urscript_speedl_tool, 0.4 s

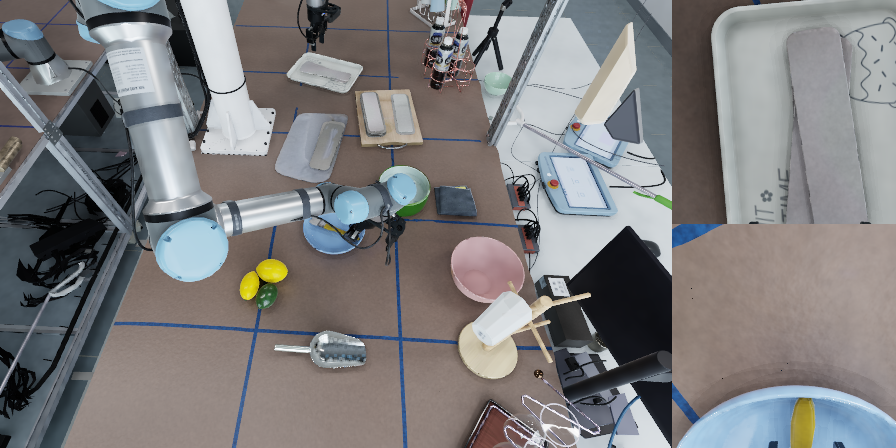R 43 960 629, -38 91 19, -46 0 -89, 40. L -81 891 1564, 0 100 0, -47 0 -88, 68. Camera 1007, 0 83 56, 100 0 0

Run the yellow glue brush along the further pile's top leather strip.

speedl(in_tool([0.007, 0.000, 0.012, 0.00, 0.00, 0.00]), a=5) # right
rq_move(139) # right
speedl(in_tool([0.000, 0.000, 0.000, 0.00, 0.00, 0.00]), a=5) # left
rq_move(56) # left
